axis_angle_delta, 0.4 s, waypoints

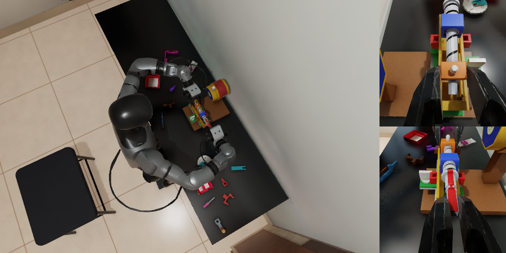R 311 -78 147, -1 91 -41, 100 3 5, 10. L 307 53 141, 3 -78 -62, -100 -4 -1, 26. Camera 87 -322 1257, 12 25 -96, 90 -44 0

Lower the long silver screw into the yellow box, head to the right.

right position: -0.1 -0.1 -0.3; rotation: -0.69 -0.40 0.60 0.4; gripper: 0.0
left position: -0.1 0.0 -0.4; rotation: 0.07 0.68 -0.73 0.3; gripper: 0.0
